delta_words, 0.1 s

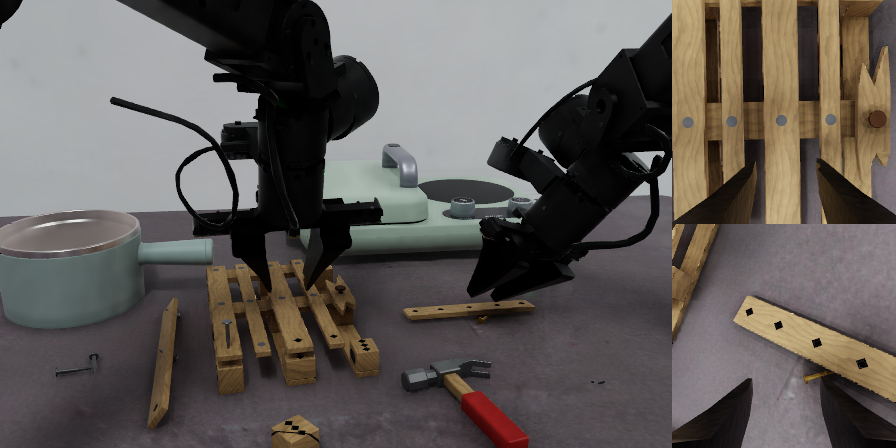R 161 273 628, -55 80 23, 75 35 56, 40. L -47 245 588, -7 94 34, 98 -1 22, 35. Camera 315, 0 30 95, 100 0 0

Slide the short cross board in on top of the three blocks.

R right 9 up 6 away 9 tipaway 5 ccw 12 tipleft 2 open 1 L left 1 down 1 tipaway 0 open 1
